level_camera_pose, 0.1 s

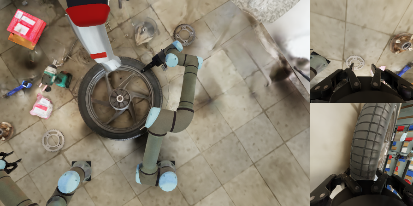R -52 1330 280, -73 55 -39, -36 -81 -46, 88. L -848 1195 -299, 28 91 29, -72 0 69, 64. Camera 1374, 2 100 3, 100 -2 0
R487832320427555461464419454088 L288799175528591529428500569064

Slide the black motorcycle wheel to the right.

R487832320427555461464419454085
